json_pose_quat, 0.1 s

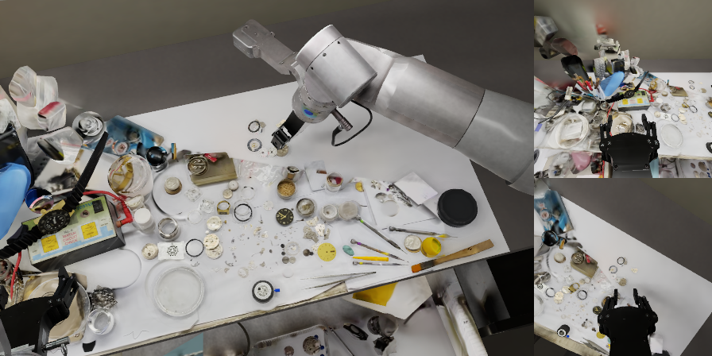R 554 -117 69, 24 8 -97, 29 -96 0, 37. L 460 306 159, 81 -10 -58, -14 -99 -2, 70. Camera 194 105 847, 36 -18 -92, -45 -90 0
{"right": {"position": [0.554, -0.117, 0.069], "rotation": [0.021, -0.981, -0.145, -0.127], "gripper": 0.037}, "left": {"position": [0.460, 0.306, 0.159], "rotation": [0.023, 0.886, -0.066, 0.458], "gripper": 0.070}}

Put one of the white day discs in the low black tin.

{"right": {"position": [0.561, -0.111, 0.066], "rotation": [0.019, -0.982, -0.145, -0.122], "gripper": 0.036}, "left": {"position": [0.460, 0.311, 0.160], "rotation": [0.020, 0.887, -0.067, 0.457]}}
